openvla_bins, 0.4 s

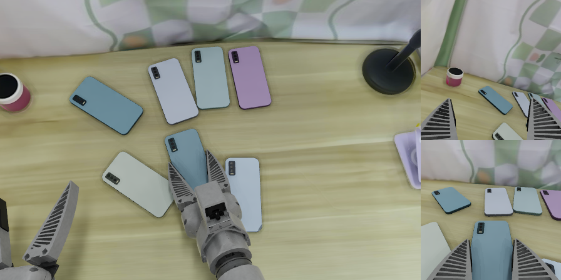R -39 47 780, -30 -60 74, 94 -31 13, 69. L -265 87 591, -3 -78 62, 95 -22 -23, 119. Camera 773, 3 -32 -95

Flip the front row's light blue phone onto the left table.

128 125 117 128 128 128 110 134 122 129 134 139 132 200
